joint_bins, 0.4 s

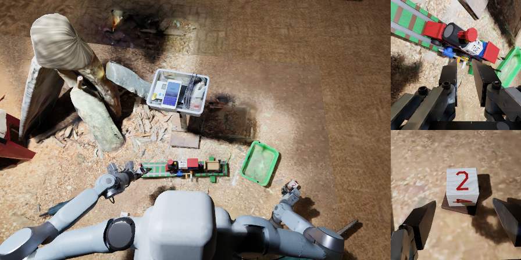R joints -79 20 -16 80 104 28 24, 266 -648 75, 52 -49 -70, -67 -74 1, 66. L joints 148 -14 -77 -129 -136 16 -19, 312 237 318, 42 -48 -77, 39 -67 63, 17. Camera 25 -30 1568, 40 1 -92, 3 -100 0

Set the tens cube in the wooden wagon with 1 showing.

136 137 128 114 126 120 126 167 128 128 128 128 128 128 128 44
